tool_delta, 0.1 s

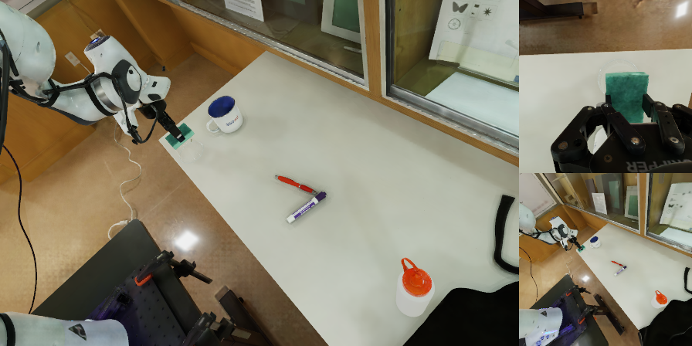R -492 603 645, 0 100 0, -61 0 79, 49. Camera 700, -28 78 56, 94 33 0

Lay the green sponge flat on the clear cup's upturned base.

R500499498500500500527
